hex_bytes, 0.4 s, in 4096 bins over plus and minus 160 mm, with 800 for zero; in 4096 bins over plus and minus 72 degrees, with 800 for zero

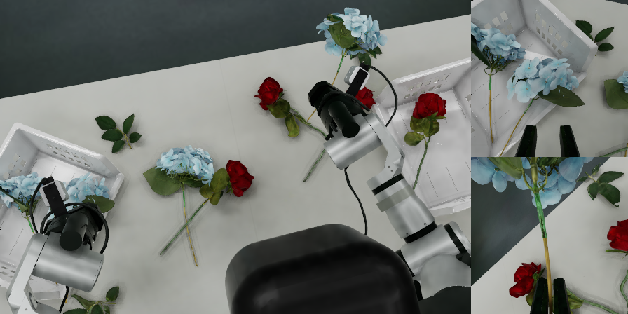R 220 998 460, -10 66 75, 84 46 -30, 3. L -340 957 146, -22 87 45, 90 0 44, 21. Camera 1158, 0 96 28, 100 0 0

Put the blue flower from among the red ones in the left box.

4455D346C9D861D789FFF7AC97D75E73681B7ADBF1
